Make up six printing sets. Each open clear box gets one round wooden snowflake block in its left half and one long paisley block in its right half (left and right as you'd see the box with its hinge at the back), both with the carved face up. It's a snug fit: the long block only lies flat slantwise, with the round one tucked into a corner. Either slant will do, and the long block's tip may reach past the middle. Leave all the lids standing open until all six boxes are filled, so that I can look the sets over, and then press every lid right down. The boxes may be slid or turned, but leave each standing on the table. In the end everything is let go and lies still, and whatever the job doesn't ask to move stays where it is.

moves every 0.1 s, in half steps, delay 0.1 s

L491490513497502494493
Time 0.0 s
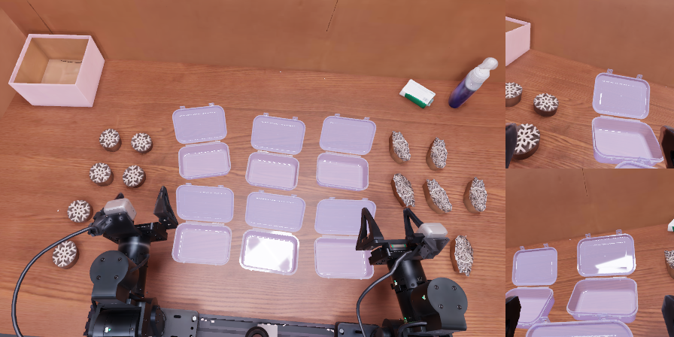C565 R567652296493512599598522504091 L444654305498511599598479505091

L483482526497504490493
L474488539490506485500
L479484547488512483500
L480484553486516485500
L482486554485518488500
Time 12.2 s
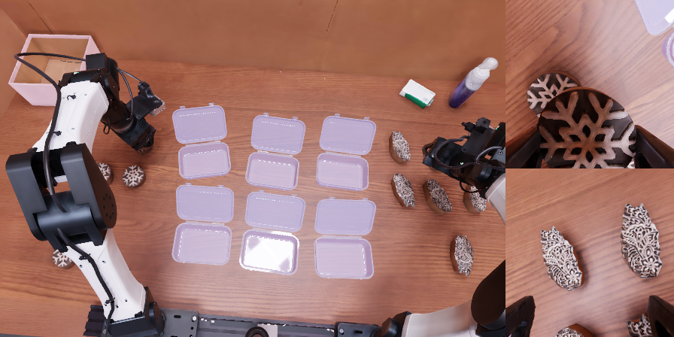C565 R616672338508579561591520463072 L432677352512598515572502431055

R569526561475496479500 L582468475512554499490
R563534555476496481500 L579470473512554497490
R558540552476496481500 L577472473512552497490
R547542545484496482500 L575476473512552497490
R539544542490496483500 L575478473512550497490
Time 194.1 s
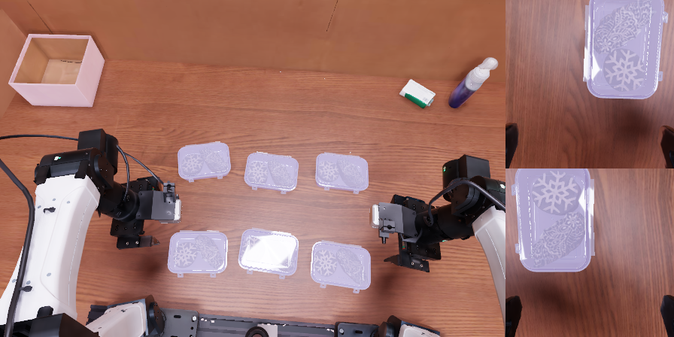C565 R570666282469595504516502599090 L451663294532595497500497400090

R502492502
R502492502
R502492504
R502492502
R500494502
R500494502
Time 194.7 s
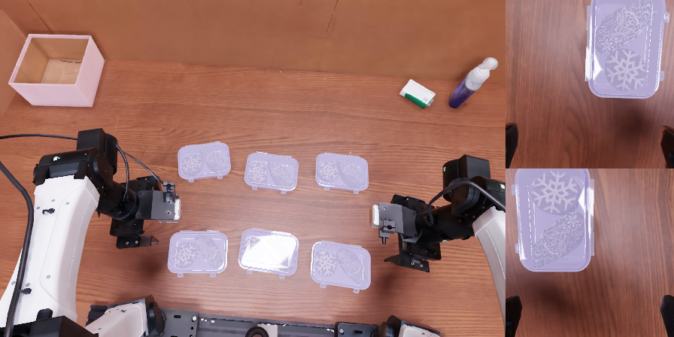C565 R570666282469595504516501599090 L451663294531595498500498400090

R500494502
R500494502
R500494502
R500494502
R500494502
R500496504
R500496504
R500496504
R500496504
R500496504
R500496504
R500496504
R500496504
R500496504
R500496504
R500496504
R500498504
hold
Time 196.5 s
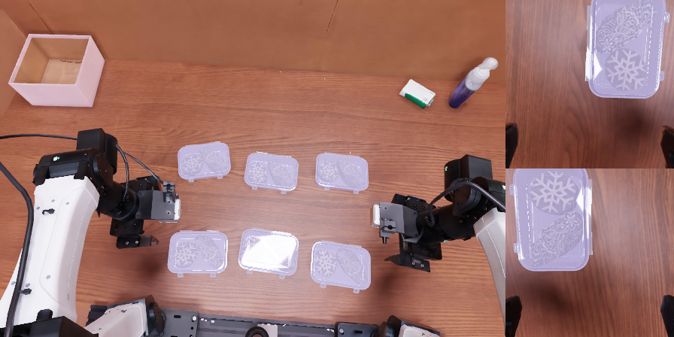C565 R570665283470595505516500599090 L451663294531595498500498400090

done
